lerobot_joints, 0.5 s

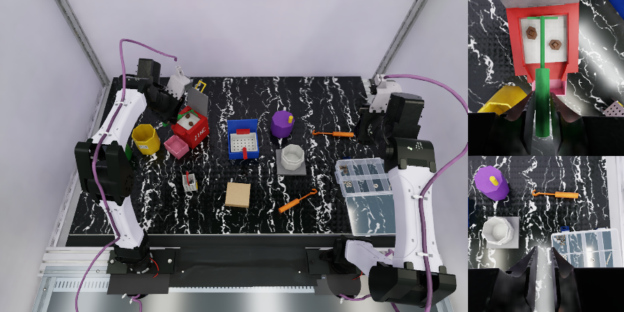R joints -7 62 73 -47 -6 -3, 296 -327 288, 81 0 -58, 1 -100 0, 11. L joints -6 109 101 -55 17 32, 435 228 161, 41 -34 -85, -67 -74 -2, 16. Camera -176 11 952, 51 1 -86, 0 -100 -1
{"right_j1.pos": -7.4, "right_j2.pos": 61.6, "right_j3.pos": 73.4, "right_j4.pos": -46.8, "right_j5.pos": -6.4, "right_j6.pos": -2.7, "right_grip.pos": 13, "left_j1.pos": -6.3, "left_j2.pos": 108.7, "left_j3.pos": 100.6, "left_j4.pos": -54.7, "left_j5.pos": 17.1, "left_j6.pos": 31.9, "left_grip.pos": 18}

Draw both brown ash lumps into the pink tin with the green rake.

{"right_j1.pos": -7.4, "right_j2.pos": 61.6, "right_j3.pos": 73.4, "right_j4.pos": -46.8, "right_j5.pos": -6.4, "right_j6.pos": -2.7, "right_grip.pos": 12, "left_j1.pos": -6.0, "left_j2.pos": 108.2, "left_j3.pos": 98.6, "left_j4.pos": -54.5, "left_j5.pos": 17.0, "left_j6.pos": 31.6, "left_grip.pos": 0}
